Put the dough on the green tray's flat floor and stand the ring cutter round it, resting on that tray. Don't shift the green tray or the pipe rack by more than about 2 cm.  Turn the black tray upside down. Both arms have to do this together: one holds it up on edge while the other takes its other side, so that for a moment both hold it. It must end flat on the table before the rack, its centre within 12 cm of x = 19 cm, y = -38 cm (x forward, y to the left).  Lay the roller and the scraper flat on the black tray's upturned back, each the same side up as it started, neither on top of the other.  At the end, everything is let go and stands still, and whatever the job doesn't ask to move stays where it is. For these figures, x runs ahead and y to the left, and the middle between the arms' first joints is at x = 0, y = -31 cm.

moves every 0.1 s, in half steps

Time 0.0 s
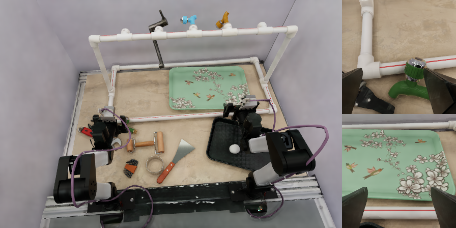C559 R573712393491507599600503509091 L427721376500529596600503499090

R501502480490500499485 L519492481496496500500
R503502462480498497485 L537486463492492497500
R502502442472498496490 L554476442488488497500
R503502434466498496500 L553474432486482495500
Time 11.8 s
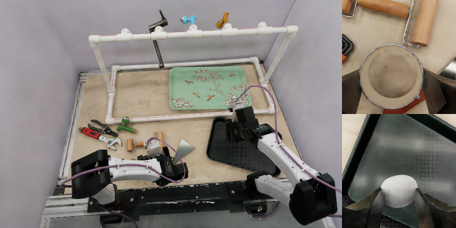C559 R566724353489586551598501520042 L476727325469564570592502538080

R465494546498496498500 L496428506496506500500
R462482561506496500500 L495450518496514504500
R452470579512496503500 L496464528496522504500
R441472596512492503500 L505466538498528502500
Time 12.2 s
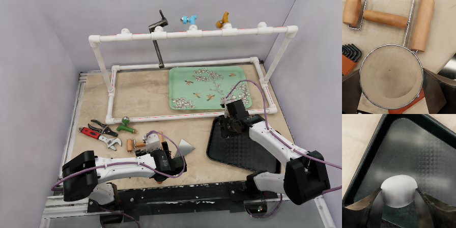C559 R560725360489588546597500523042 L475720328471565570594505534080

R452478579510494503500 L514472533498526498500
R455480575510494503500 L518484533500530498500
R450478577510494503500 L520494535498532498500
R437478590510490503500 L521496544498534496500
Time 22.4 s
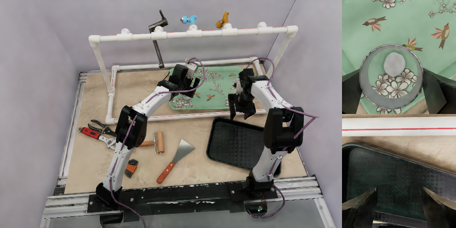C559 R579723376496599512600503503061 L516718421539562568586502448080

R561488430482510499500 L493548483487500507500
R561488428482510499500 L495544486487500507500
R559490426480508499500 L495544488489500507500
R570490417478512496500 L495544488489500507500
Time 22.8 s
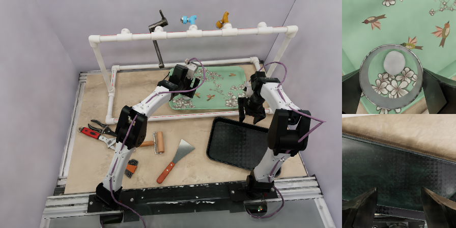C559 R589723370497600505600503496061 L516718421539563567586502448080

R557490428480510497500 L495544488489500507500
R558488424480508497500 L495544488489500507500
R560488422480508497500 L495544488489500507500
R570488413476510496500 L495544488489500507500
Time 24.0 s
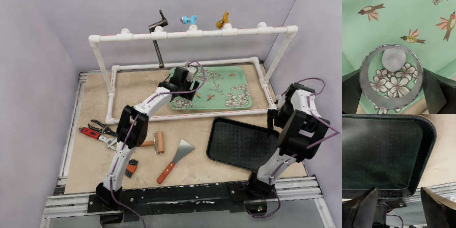C559 R617722350500599489597497476061 L515723419537567564585502448080

R545496425474506500500
R531498436476504500500
R518506449480500503500
R509512457482500503500
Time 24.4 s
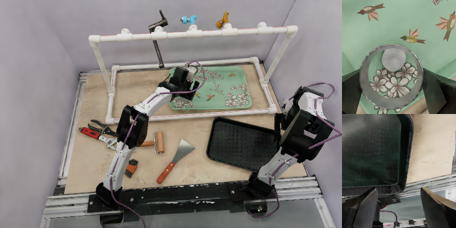C559 R623722345501599485596495472061 L515723419537567564585502448080

R505518460484500503500
R503522460484500503500
R503522464486500503500
R506520468486500501500
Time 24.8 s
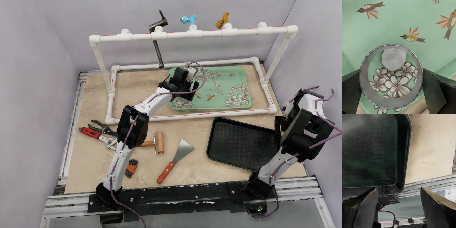C559 R624725343500598482596495472061 L515724419537568564585502448080

R506520468488500501500
R504518468488500501500 L502494502
R502512468488500503500 L502494502
R500506472488500503500 L502494502
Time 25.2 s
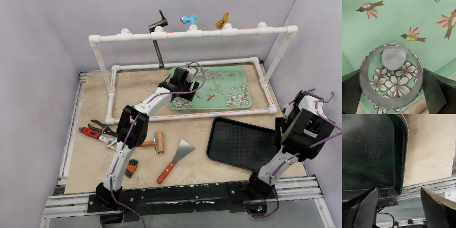C559 R625727342501598482596494472061 L515724419537568564585502448080

R498504474488500501500 L500494502
R498502474488500501500 L500494502
R498502474488500501500 L500494502
R496502474488500503500 L502494502
R496502474488500503500 L502494502
R496502474488500503500 L502494502
R496500474490500503500 L502494502
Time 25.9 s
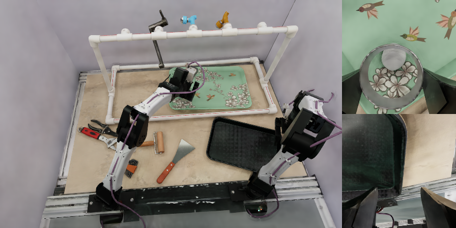C559 R625727342501598481596494472061 L515724419537568564585502448080

R496500474490500501500 L502494502
R496500474490500503500 L500494502
R496500476490500503500 L500494502
R496498478490500501500 L500494502
R496498478490500501500 L502494502
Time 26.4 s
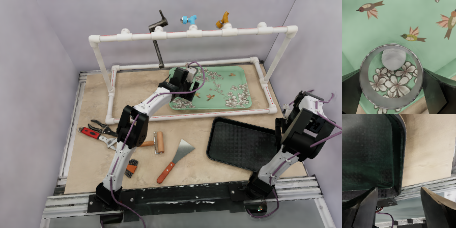C559 R625727342501598481596494472061 L515724419537568564585502448080

R496498478490500503500 L502494502
R494500477492500503500 L502494502
R494500477492500503500 L502494502
R494500477492500503500 L502494502
R493500479492500503500 L502494502
R493498479492500503500 L500494502
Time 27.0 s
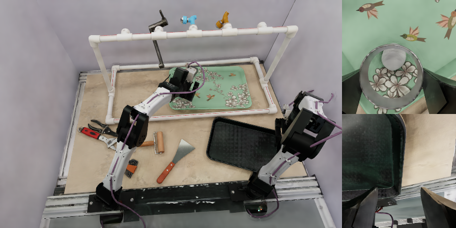C559 R625728341501598480596494472061 L515724419537568564585502448080

R495498482492500501500 L500494502
R495498482492500501500 L500494502
R495498482492500501500 L502494502
R495498482492500503500 L502494502
R495498482492500503500 L502494502
R495510480492500503494 L507508515
R496524476492500503494 L516522527
R496536474492500503488 L518538531
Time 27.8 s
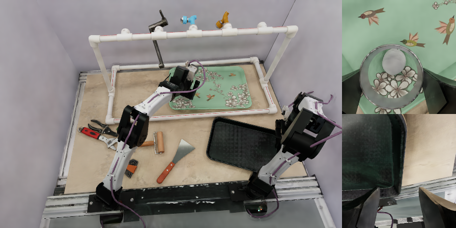C559 R625729340500598479596494472055 L517723422538565566585502448080

R500540478494500502488 L512560523
R503538484498500500488 L503572508494500504500
R505526490498500498488 L504552506
R505522490498500498488 L505532508
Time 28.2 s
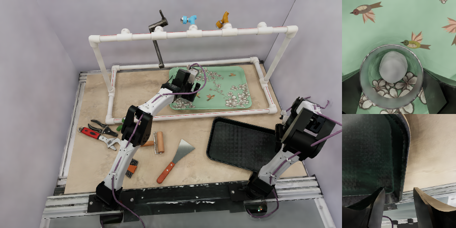C559 R625734338499597478596494472038 L517732422537568563585502448080

R505520492498500498488 L505522508
R503520488498500500489 L505522508
R501520488496500500493 L506530506
R501520488 L504540502
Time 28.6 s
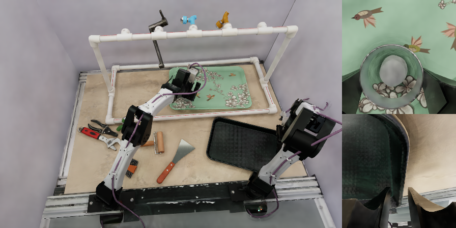C559 R625737338500598478596494472025 L518731424538566565585502448080

R501520488 L500550500
R501516488 L498552498
R501510488 L496550496494500504500
R501506490 L498542496
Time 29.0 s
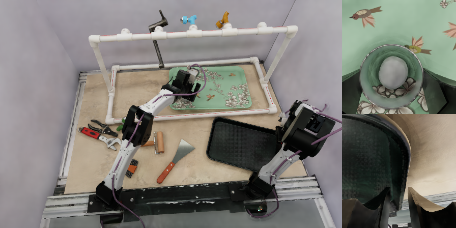C559 R625739337500598478596494472025 L518733424538566565585502448080

R501504490 L498536496
R501502488 L498530496
R499502488 L498526496
R499502488 L500526496
R499502488 L498526496
R499502488 L498526498
R499502488 L498526498
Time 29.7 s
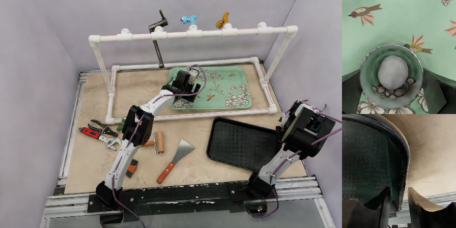C559 R625739337500598478596494472025 L518734424538566565585502448080

R499500490 L498526498
R499500492 L500526496
R498500494 L498526496
R498498496 L498524498
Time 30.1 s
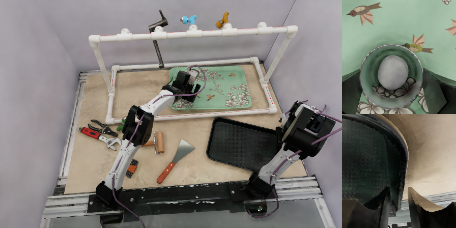C559 R625739337500597477596493472025 L518735424537567564585502448080

R498498496 L498520498
R498498496 L500518498
R498498496 L500518498
R496498496 L500518498
R496498496 L500518498
R496498496 L500516498
R496498496 L498514498
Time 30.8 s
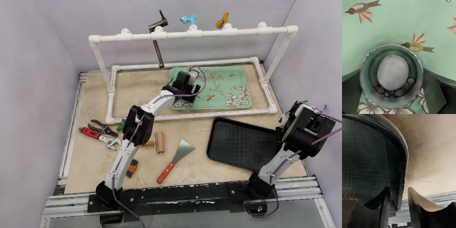C559 R625739336500597477596493472025 L518736424537567564585502448080

R498498496 L500510500
R498498498 L500508498
L500506498
L500506500
L498508500
L500506500500500500514
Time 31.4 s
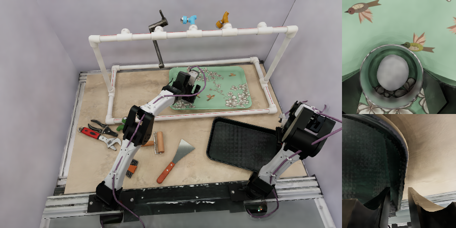C559 R625739336500597477596493472025 L518736424537567564585502448080

L500508498500500500510
L500508498500500500509
L498508498
L498510498
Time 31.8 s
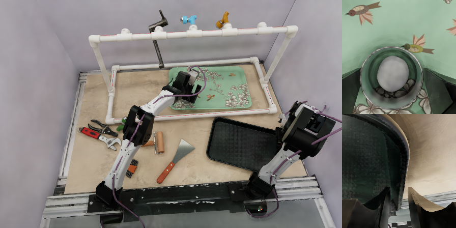C559 R625739336500597477596494472025 L518736424537567565585502448089

L496510496
L493484485
L486458477
L477426452
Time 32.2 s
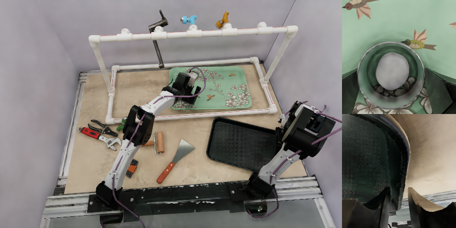C559 R625739336500597476596494472025 L517738422537569563585502448089

L470380436500500500500
L470374418500502500500
L474386416502502500500
L478422408498502502500
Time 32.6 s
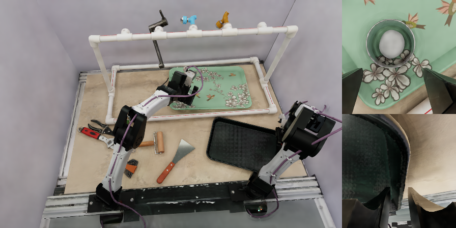C559 R625739336500597476596494472025 L512725412537569562585502447089

L481462400494502506500
L481482400492502505500
L477482402492500505500
L476468408496500504500
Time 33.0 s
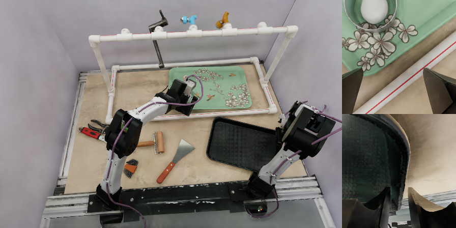C559 R625739336500597476596494472025 L510727396535576555583502444089

L476456412498498502500
L476458412500498502500
L474462408498498502500
L473472406496498504500
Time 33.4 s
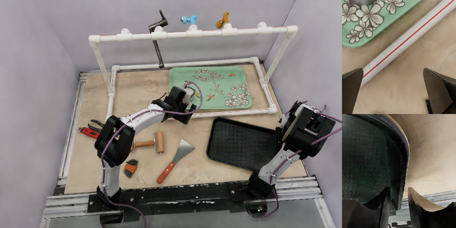C559 R625739336500597476596494472025 L507724383535577553582502443089

L473476406494498504500
L471480406494498506500
L469484402491498507500
L465488399491498507500
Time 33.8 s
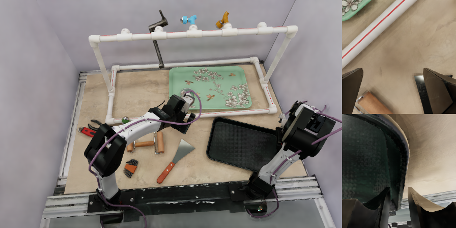C559 R625739336500597476596494472025 L505722369535579551581502441089

L463490397489496509500
L461492395489496509500
L459494397489496509500
L457496397489496511500
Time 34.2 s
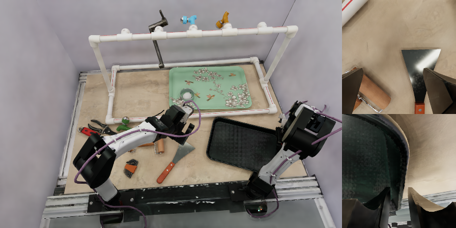C559 R625739336500597476596494472025 L502721355534582547580502440089

L455498397489496511500
L457500399489496511500
L453502396487496513500
L451504396487494513500
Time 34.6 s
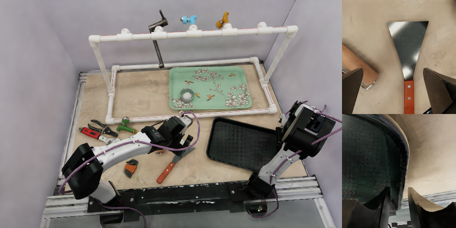C559 R625739336500597476596494472025 L500720341533584543579501438089

L451504398487494513500
L449508400487494515500
L450510408489494515500
L452512420491494515500
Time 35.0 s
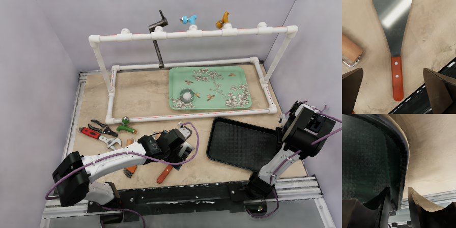C559 R625739336500597476596494472025 L497720327532587539577500437089

L451514432491492513500
L455512453493492514500
L460518469495492512500
L465524479497492510500
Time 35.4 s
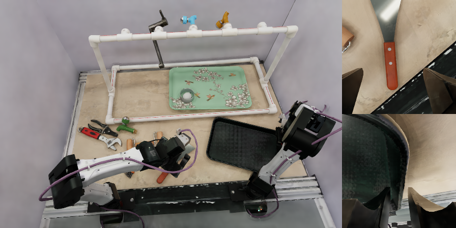C559 R625739336500597476596494472025 L495721321530588537578500437089

L465530483497494510500
L471528486499494508500
L479520490502496506500
L484518493
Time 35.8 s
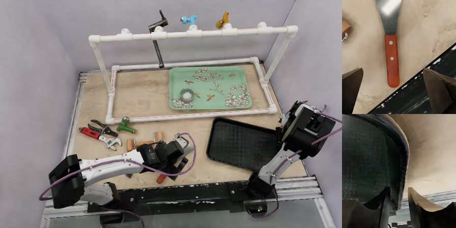C559 R625739336500597476596494472025 L493725318526590535578501438089

L486518495
L484516495
L486512497
L486508497
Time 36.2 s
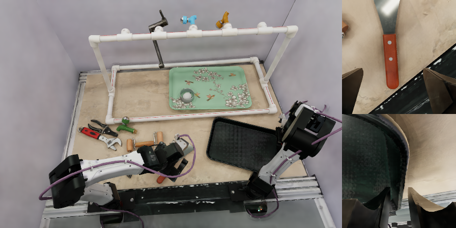C559 R625739336500597476596494472025 L493726318527590535578501438089

L486506499
L484506499502496504500
L482506499502496504500
L482508499502496506500
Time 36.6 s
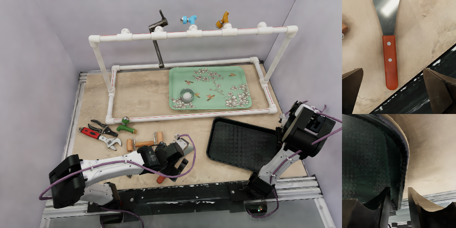C559 R625739336500597476596494472025 L493726318527589536578501438089

L482506497502496506500
L482506499502496504500
L482506499502496504500
L482506499502496506500
L482504499502496506500
L484504499502496504500
L484504499502496504500
L484504499502496504500
L482504499502496506500
L482504499502496506500
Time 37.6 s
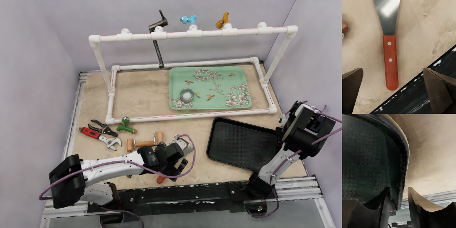C559 R625739336500597476596494472025 L493727318527589536579501438089

L484504497
L484504497
L484504497
L484504497
L484504497
L484504497
L484504497
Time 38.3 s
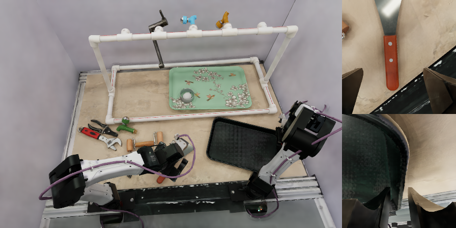C559 R625739336500597476596494472025 L493727318527589537579502439089

L484504497
L486502495
L490500495
L492500497
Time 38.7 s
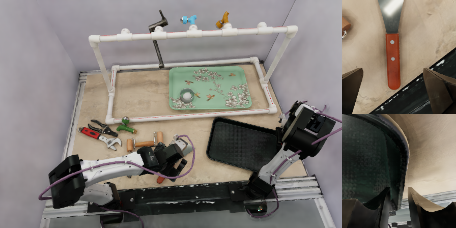C559 R625739336500597476596494472025 L492727318525589537579503439089

L494500498
L494500498
L501518510498498502494
L509532521498496502494
L514542527498496502488
L514536523500498500488
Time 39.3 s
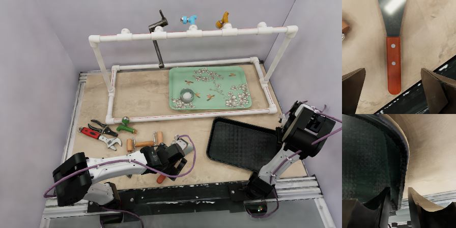C559 R625739336500597476596494472025 L492731319523590537580504440079

L517530521500498498488
L519522519502500496488
L519526521500500496488
L513526519500500498488
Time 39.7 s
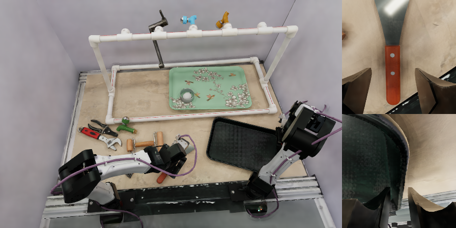C559 R625739336500597476596494472025 L494735321523590537581504441062

L511524517500502498488
L511522515500504498488
L511522515500504498489
L509522515500504498494
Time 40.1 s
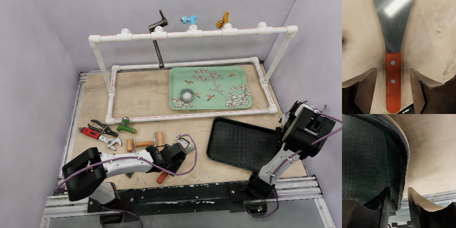C559 R625739336500597476596494472025 L495737323523590538582504442047

L509518511
L507512509
L508508507
L504506504
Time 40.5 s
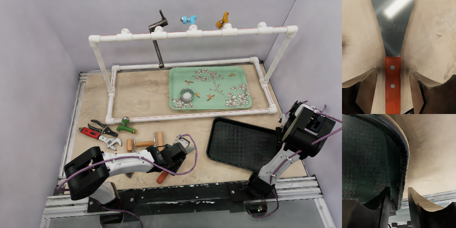C559 R625739336500597476596494472025 L495738323524589538582503442046

L504506504
L502508502
L502508502
L502508502
L502508504
L502508502
L502506502
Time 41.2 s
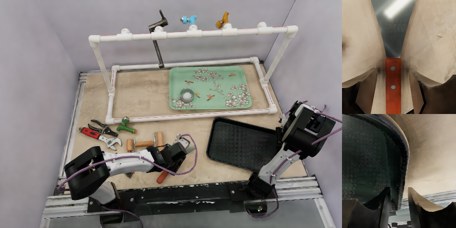C559 R625739336500597476596494472025 L495738324524589539581503442046

L502506500
L502506500
L502506500
L502506500
L502506500
L502504500
hold
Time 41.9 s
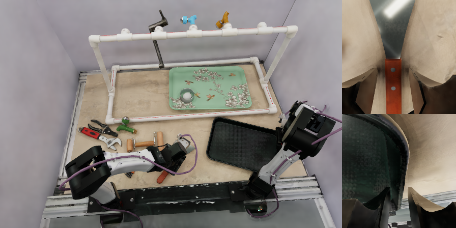C559 R625739336500597476596494472025 L496739324524590538581503441046

hold
hold
hold
R500500500500500500476 L500500500500500500460
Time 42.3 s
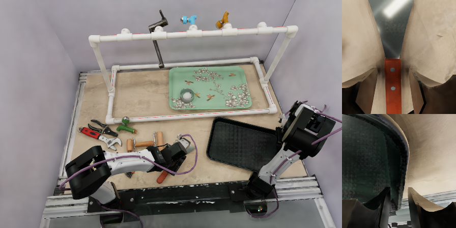C559 R625739336500597476596494472020 L496739324524590537580503441041

R500500500500500500476 L500500500500500500460
R500500500500500500485 L500500500500500500466
R500500498500500500489 L500500502500500500478
R500500498500500500489 L500500502500500500478
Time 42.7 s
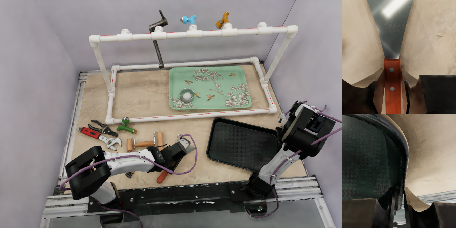C559 R625739336500597477596494472012 L496739324524590537580503441022

R500500498500500500489 L500500500500500500478
L500470500
L500440500
L500436500
L499414514502498498490
L494402526502496496490
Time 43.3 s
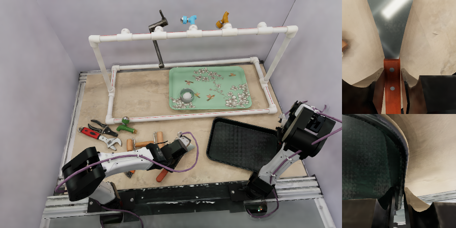C559 R625739336499597477596494472012 L495733325524590537581503441022

L486398531
L473418548500492500490
L460442559500492500490
L451466569500490502490
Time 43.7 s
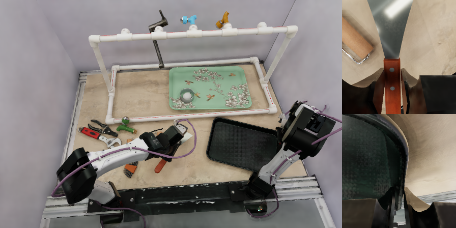C559 R625739336499597477596494472012 L492724333522590539584503446022

L462476551500494502490
R494500502502498504490 L474476554500496500490
R486500503504496506490 L478478561500496498490
R479500507503494510490 L471482576500494498490
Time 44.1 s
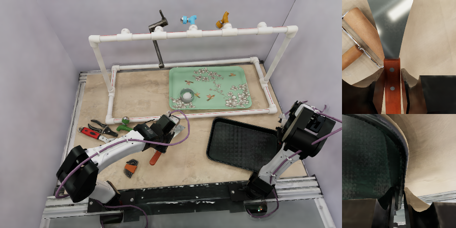C559 R625739336499597477596494472012 L485723343519590539587503451022

R479500507503494510490 L473484564
R469500510505490516490 L479482565502496498490
R461500511506488523490 L483480567504498496490
R451500515506484527490 L478480583504494494490
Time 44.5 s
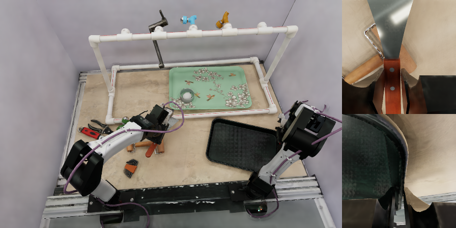C559 R624739336498597477596496474011 L480724351516591538589503455022

R453500515506486525490 L481480571504494496490
R449500516506486527490 L483478573506494496490
R447500516506488528490 L487478575506496494490
R441500518506486532490 L478478589506494494490
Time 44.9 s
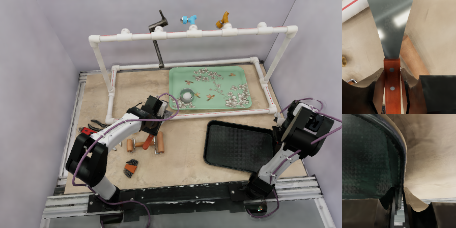C559 R621739338492597479598503480011 L475724360513591539592504460022

R445500516504488530490 L479478575506494494490
R443500516504488532490 L481478575506494496490
R441500516504488532491 L483478575506494494490
R437500518504488534491 L478478589506494494490
